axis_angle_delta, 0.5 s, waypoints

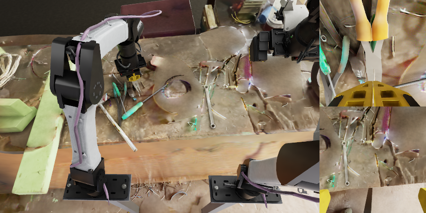R 276 -276 300, 44 -1 -90, -1 -100 1, 94. L 386 137 76, 0 1 -100, 36 -93 -1, 0. Camera -120 -2 710, 51 5 -86, 2 -100 -4

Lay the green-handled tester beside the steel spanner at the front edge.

right position: 0.0 0.0 0.0; gripper: 9.4
left position: -0.4 6.4 1.0; rotation: 0.30 0.84 0.44 10.8; gripper: 3.1
